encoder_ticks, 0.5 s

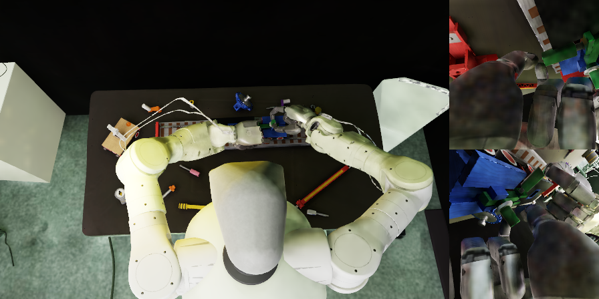R joints 77 -52 -16 82 -67 -16 10, 500 -146 111, 4 75 -66, -100 4 -1, 17, tips -29 -84 196, -26 -104 196, -15 -76 100, 4 -80 92, 22 -87 79. L joints 93 -14 -42 73 -111 -32 10, 430 -92 77, 8 -34 -94, 26 -90 35, 3, tips -27 97 187, -28 106 186, -12 79 97, 5 80 91, 24 86 80. Camera 3 52 1301, 32 -1 -95, -7 -100 -1
2929,1462,1863,2982,1285,1863,2160,17,-29,-84,196,-26,-104,196,-15,-76,100,4,-80,92,22,-87,79,3111,1894,1569,2878,789,1688,2164,3,-27,97,187,-28,106,186,-12,79,97,5,80,91,24,86,80

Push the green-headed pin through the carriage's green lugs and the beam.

2929,1462,1863,2982,1285,1863,2160,19,-29,-84,196,-26,-104,195,-15,-76,100,4,-80,92,22,-87,79,3103,1899,1568,2867,788,1685,2165,0,-26,100,185,-27,104,185,-12,79,97,5,80,91,24,86,80
